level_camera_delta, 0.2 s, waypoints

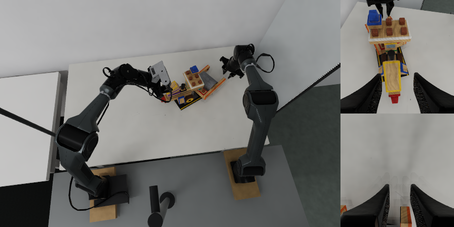R 291 869 569, -3 100 6, 68 6 -73, 33. L -27 703 409, 67 72 20, 31 -2 -95, 49. Camera 908, -2 93 37, 100 2 0

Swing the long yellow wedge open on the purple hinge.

R499499500501500500501 L507491507497494514501
